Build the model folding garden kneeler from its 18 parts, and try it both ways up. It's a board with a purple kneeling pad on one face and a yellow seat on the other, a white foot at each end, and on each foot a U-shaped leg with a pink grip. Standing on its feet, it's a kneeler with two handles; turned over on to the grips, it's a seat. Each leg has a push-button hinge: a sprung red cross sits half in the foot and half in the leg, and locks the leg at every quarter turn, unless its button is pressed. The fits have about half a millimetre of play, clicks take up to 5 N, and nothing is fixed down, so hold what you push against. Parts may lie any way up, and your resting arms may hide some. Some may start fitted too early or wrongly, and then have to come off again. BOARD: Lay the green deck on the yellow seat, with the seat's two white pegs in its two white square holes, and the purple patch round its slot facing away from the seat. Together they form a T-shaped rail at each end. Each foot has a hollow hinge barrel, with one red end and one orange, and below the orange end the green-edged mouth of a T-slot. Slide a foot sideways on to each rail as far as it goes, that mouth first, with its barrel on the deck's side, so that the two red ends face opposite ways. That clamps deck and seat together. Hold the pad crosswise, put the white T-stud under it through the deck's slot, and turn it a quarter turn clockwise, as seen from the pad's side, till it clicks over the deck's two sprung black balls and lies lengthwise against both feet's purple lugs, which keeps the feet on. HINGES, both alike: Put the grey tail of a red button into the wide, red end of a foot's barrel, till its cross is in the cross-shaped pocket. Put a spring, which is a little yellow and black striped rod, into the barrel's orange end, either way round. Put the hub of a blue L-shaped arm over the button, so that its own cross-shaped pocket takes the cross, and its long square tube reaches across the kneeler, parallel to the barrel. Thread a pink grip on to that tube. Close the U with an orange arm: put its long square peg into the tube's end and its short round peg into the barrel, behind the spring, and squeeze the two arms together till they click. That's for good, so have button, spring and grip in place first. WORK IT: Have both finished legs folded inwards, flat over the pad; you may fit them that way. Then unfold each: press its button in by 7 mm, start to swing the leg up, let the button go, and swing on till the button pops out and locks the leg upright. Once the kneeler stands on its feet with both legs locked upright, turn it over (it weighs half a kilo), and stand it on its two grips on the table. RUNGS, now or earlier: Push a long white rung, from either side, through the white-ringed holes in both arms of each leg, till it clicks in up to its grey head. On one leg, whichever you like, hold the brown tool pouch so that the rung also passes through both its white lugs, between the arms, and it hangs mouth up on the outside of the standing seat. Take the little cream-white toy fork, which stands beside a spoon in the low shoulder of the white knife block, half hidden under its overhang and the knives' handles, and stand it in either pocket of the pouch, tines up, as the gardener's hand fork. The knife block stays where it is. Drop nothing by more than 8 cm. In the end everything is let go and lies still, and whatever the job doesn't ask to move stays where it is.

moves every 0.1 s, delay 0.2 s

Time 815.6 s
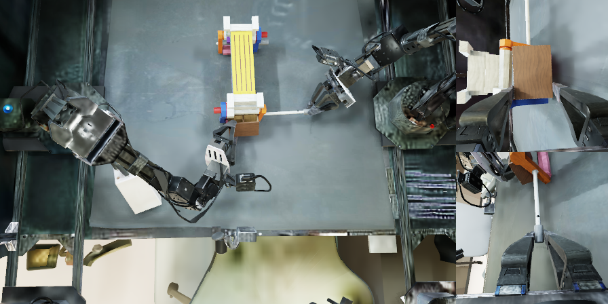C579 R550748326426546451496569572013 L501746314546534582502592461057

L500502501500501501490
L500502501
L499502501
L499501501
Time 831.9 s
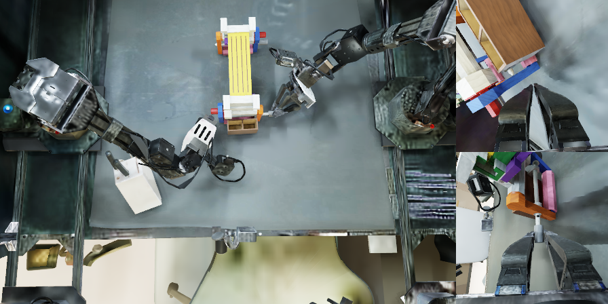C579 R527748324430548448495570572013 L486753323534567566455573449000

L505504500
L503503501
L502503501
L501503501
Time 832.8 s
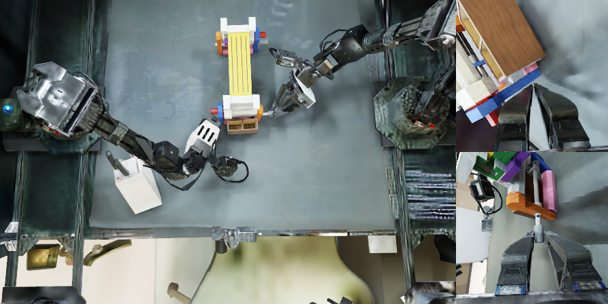C579 R527748324430548448495570572013 L488754323535565567456575450000

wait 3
R500500500500502500490
hold
R500500499501502500490
hold
R499500499501502500490
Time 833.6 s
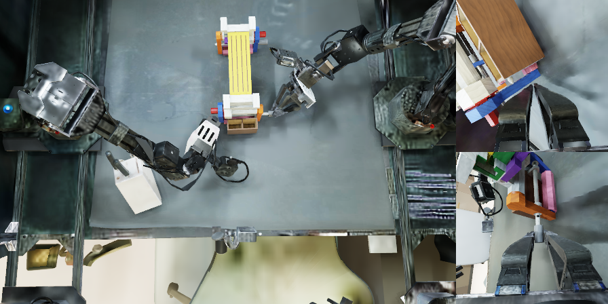C579 R527748324429548449497570571013 L488754323535565568456575450000

R497500500
R495499499
R494500500
R492500500
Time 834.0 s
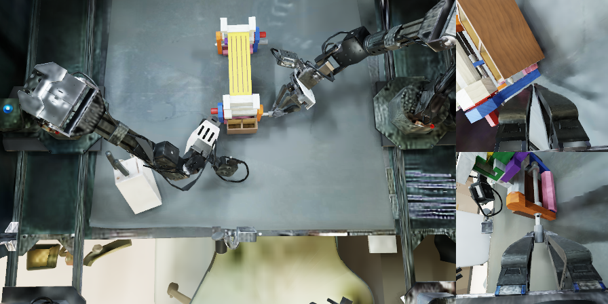C579 R527748324428548450498570571013 L488754323534565568456575450000

R490499501
R491499502
R491499502
R490500502
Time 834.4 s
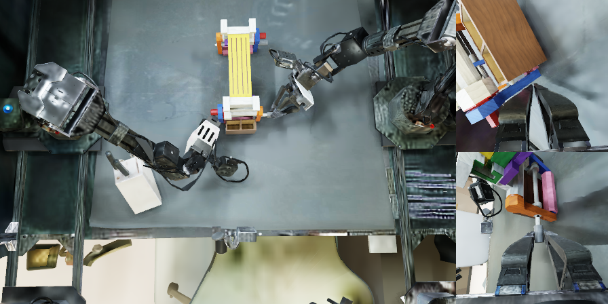C579 R526748323428549450498570572013 L488754323534565568456575450000

R490499501
R489499502
R500500500500500500490
R500500500
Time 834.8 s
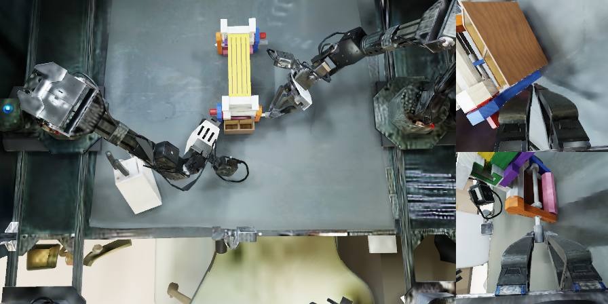C579 R524748323428549450498570571013 L488754323534565568456575450000

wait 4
R499499500500501500490
R500499499
R499499500500502501490
hold
hold
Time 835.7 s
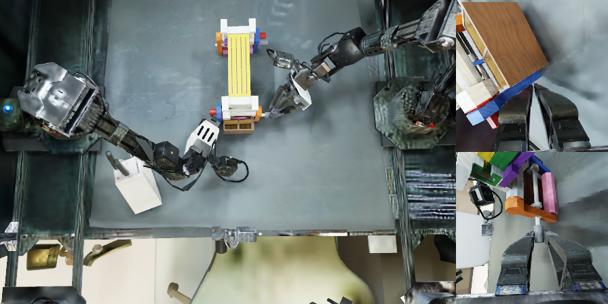C579 R524748323428549450498570571013 L488754323534565568456575450000

R498498500500502500490
R497498501
R497498501500501499490
R496497501
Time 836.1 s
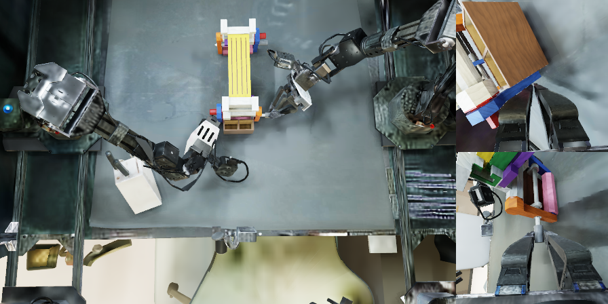C579 R524748323428548451499570571013 L488754323534565568456575450000

R495498502500499500490
R494498502
R493498501500500502490
R493499502500502502490
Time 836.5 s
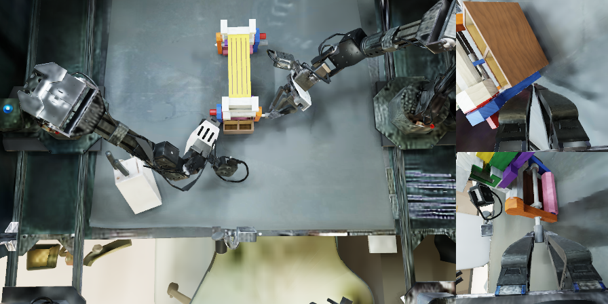C579 R524748323428549451499570571013 L488754323534565568456575450000

R492498501500503501490
R492498501
R493498502500501499490
R493498502
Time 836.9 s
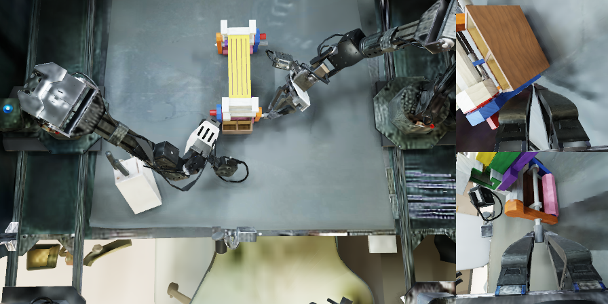C579 R523748323428549451499570571013 L488754323534565568456575450000

R492498503501499500490
R492498502
R491498502
R492499502500501501490
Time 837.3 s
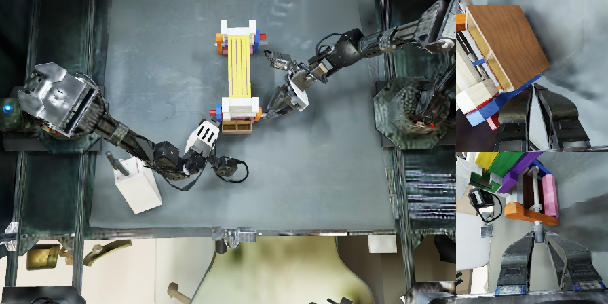C579 R522748323429549451499570571013 L488754323534565568456575450000

R491499502
R491498502
R491498502
R491499502
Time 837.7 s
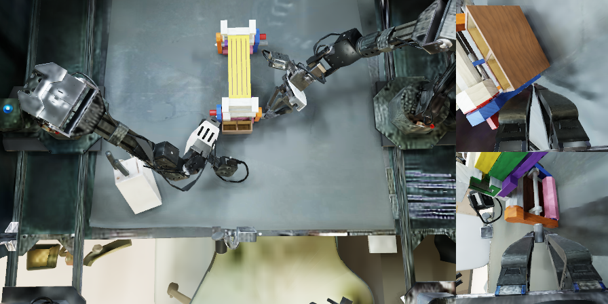C579 R521748323428549451499570571013 L488754323534565568456575450000

R490499502
R490498502
R491499502
R500500500500500500490
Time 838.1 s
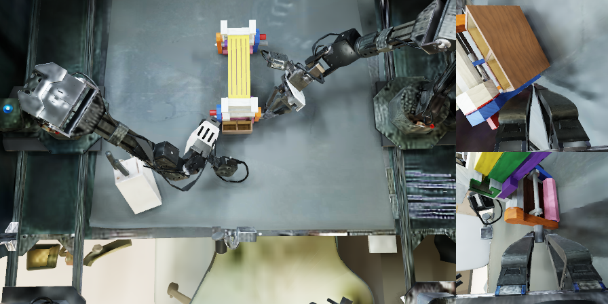C579 R521748323428549450499570571013 L488754323534565568456575450000

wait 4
L500500501
L499500501
L497499500
L492496499
L487492497
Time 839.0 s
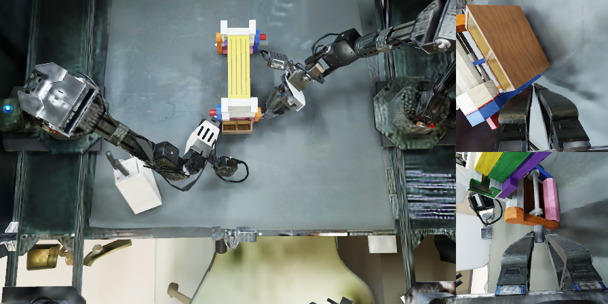C579 R520748322428549450499570571013 L488754323534565568456575450000

L485491497
L486491497
L489494498
L492496500
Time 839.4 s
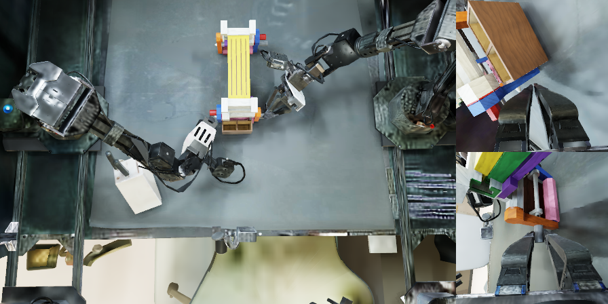C579 R520748322428549450499570571013 L486753322535565567456575451000

L493497501
L493498501
L494498500
L494498501
L495498500
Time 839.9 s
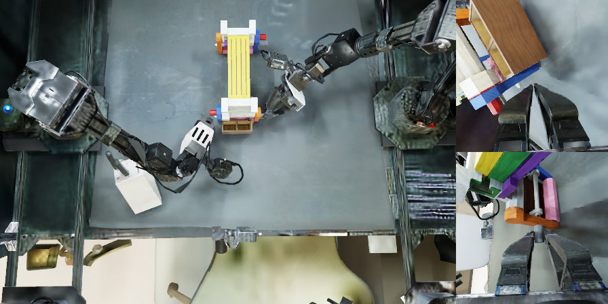C579 R521748322428549450499570571013 L485752322535565567456575451000

L498499500
hold
hold
hold
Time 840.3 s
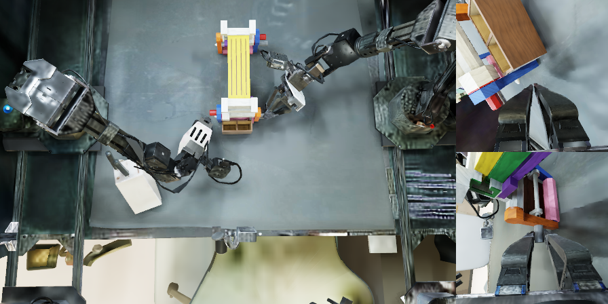C579 R521748322428549450499570571013 L484751322535565568456575450000

R499500501500500500514 L495499505
R499500500500500500511 L491497509
R499500500500500500508 L485492516
R499498500 L481489521498501500500
R498498501 L482478517493504499535
R498498500 L485469511489506499535
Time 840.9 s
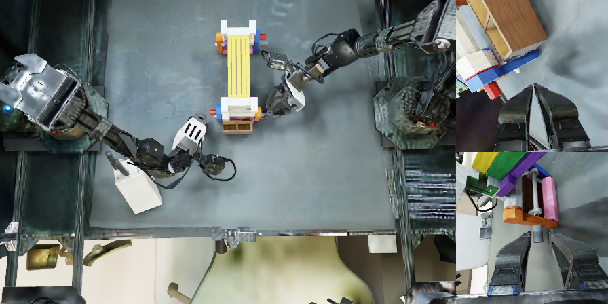C579 R521748323429550451499570572022 L479750324535565567456575450000

R499498500 L491477505491505500525
R502496502 L491478500488507500506
R506494505 L489474497485510500500
R514489510 L487469494482511499500
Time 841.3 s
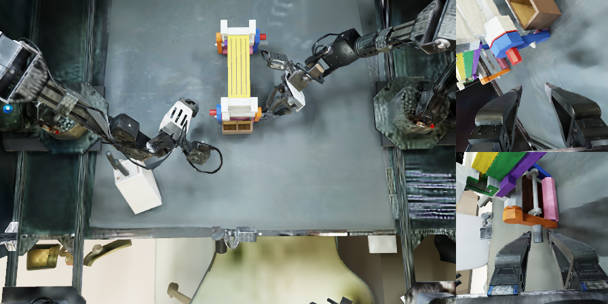C579 R521748323429550450499570572022 L474740327540572557454570445034

R520484516 L485470493481511499500
R524482518 L484474491480511499500
R525482516 L484476490479511499500
R522475504 L483481489479511500500
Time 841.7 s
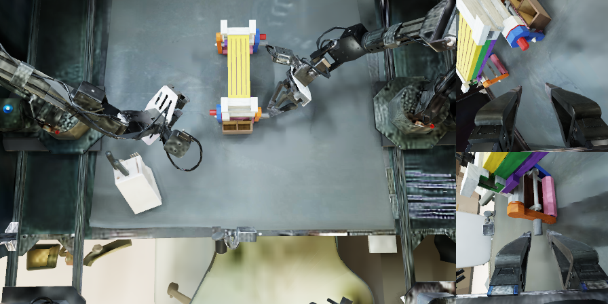C579 R525745326429549450499570571022 L469728325549580535446559440035

R520468494 L482483489480511500500
R514470487 L482486488479511499500
R509476486 L482488487479511499500
R505487489 L483492487478510499500
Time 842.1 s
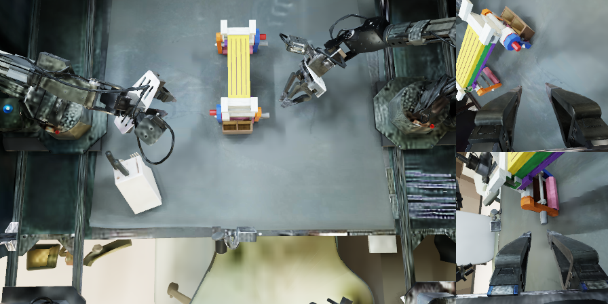C579 R532736327428549450499571571022 L461720322553584507436545437035

R503496494 L483495487478510500500
R502500497 L483499487478510500500
R502501498 L483501486478510501500
R502500498 L484504487477510501500
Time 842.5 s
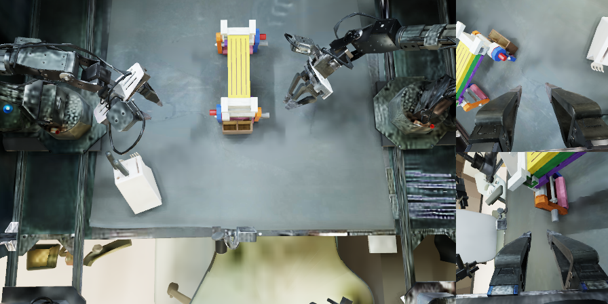C579 R533731325428549450498570571022 L454717318554581479427533440035

R501500498 L484508487477510501500
L485512488477510501500
L485514488476510501500
L487518490476510501500
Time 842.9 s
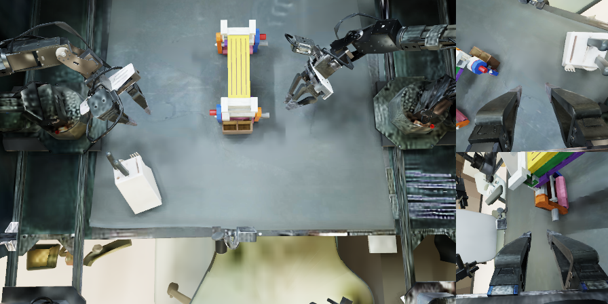C579 R533731324428549450499570571022 L446719313549573453418521446035

L488520491476510501500
L490525492477510501500
L492525493479508501500
L495521495483506502500
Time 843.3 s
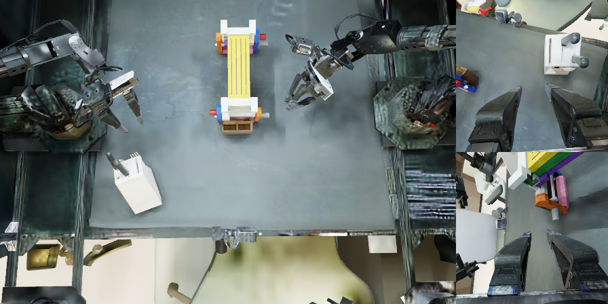C579 R533731324429549450499570571022 L440726309541559430410511457035

L499517495487503502500
L501515494490502501500
L502513494492501501500
L502511494493500501500
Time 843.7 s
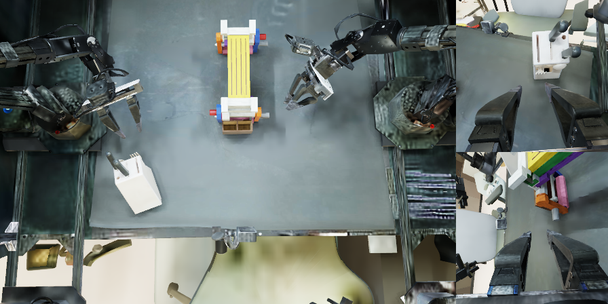C579 R533731324429549450499570571022 L438733307533547418407504464035

L502509495494500501500
L502508496495500501500
L502506494496500501500
L503505493496500501500
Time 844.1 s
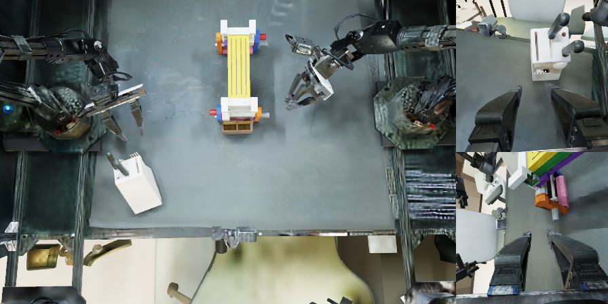C579 R533731324429549450499570571022 L438736306532543416406503466035

L503504493497500501500
L503505493497499501500
L502503495497499501500
L501503497497499501500
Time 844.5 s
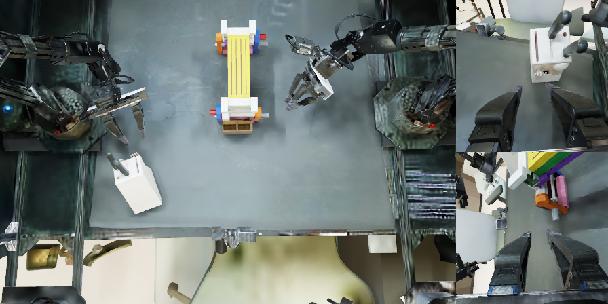C579 R533731324429549450499570571022 L438738304531542415406502466035

L501502499
L501502499
L501502499
L501502499
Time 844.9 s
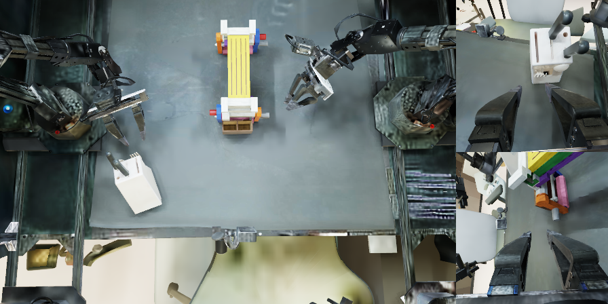C579 R533731324429549450499570571022 L439738303531542415406502466035

hold
hold
hold
hold
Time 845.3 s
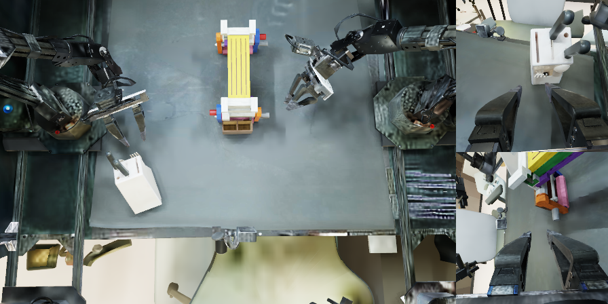C579 R533731324429549450499570571022 L439739303532540414406501466035

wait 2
L499500498
L499501497
L498502494
L497503492
L497502492
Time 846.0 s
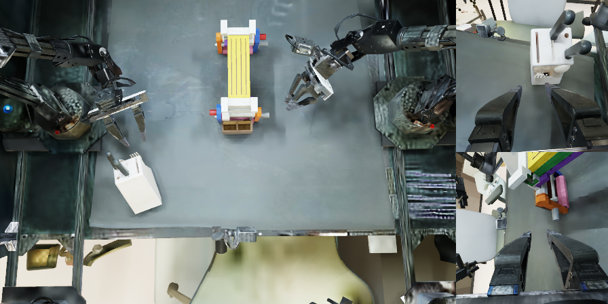C579 R533731324429549450499570571022 L439739303532540414406500465035

L497502493500501500500
L497502493
L497503493
L497502493500501501500
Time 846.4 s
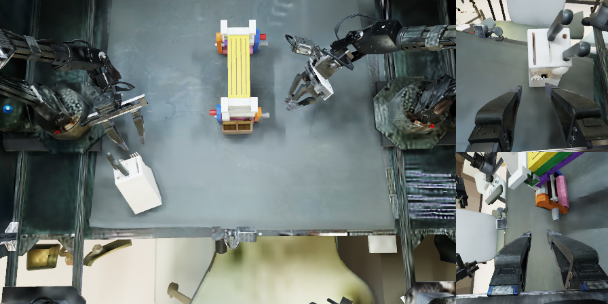C579 R533731324429549450499570571022 L438740300532540414406500465035

L498502494
L498501496
L499500498
L499500498
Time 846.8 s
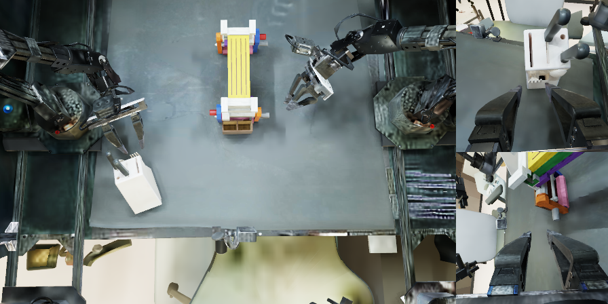C579 R533731324429549450499570571022 L437740298531540414406500466035

hold
hold
hold
hold
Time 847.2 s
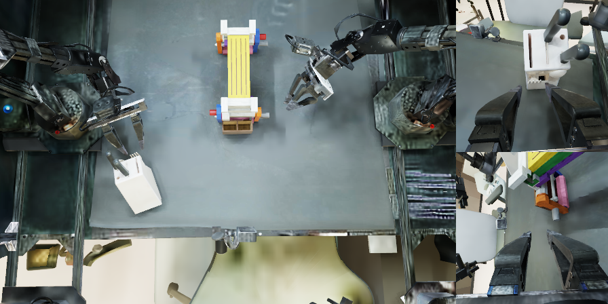C579 R533731324429549450499570571022 L437741298531540414406500466035

hold
L500501499500500500495
L500502497500501500495
L501502495
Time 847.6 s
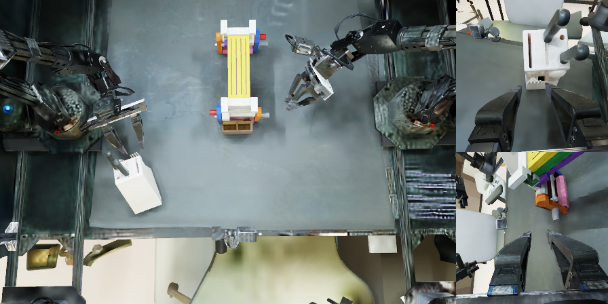C579 R533731324429549450499570571022 L437741298531540414406499466034

L502503493
L502503493
L502504493
L502504493
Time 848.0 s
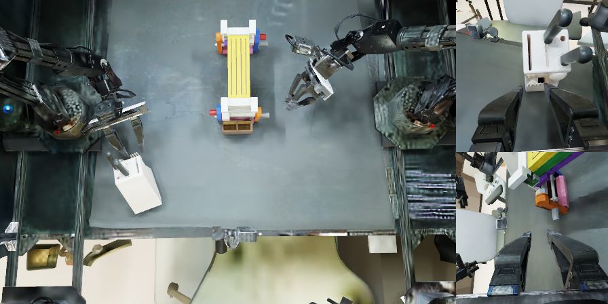C579 R533731324429549450499570571022 L438741296530540413406499467031

L502503495
L501502495
L502502496
L500502497
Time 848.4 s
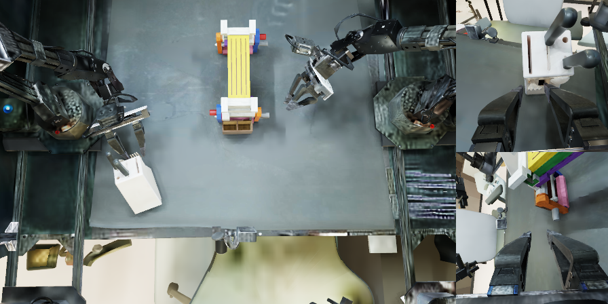C579 R533731324429549450499570571022 L439742294530540413406499467031

hold
hold
hold
hold
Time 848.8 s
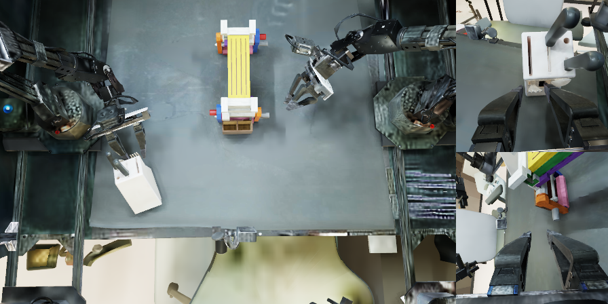C579 R533731324429549450499570571022 L439743293530540413406499467031

L500500500500500499470
L500500501500500499470
L500500501499500500480
L500500500499500500480
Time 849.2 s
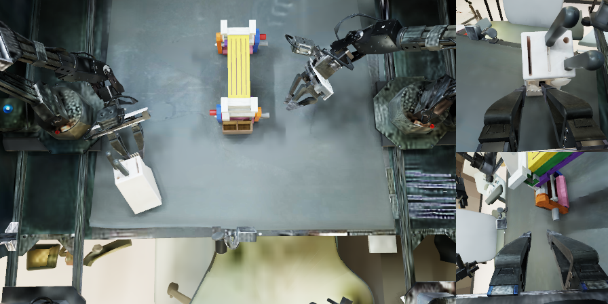C579 R533731324429549450499570571022 L439743293530540413406500467022

L500500500500500500480
hold
hold
hold
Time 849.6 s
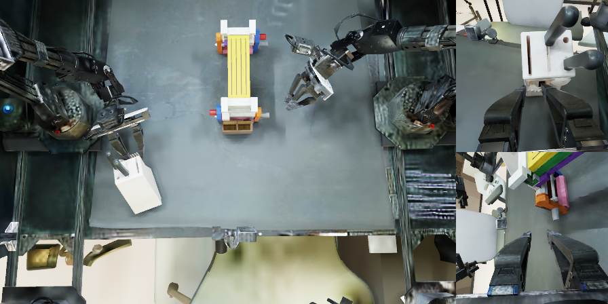C579 R533731324429549450499570571022 L439743293530539413406500467022

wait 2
L500498502
L499495504
L499495504
L499494504
L499494505
L500492505
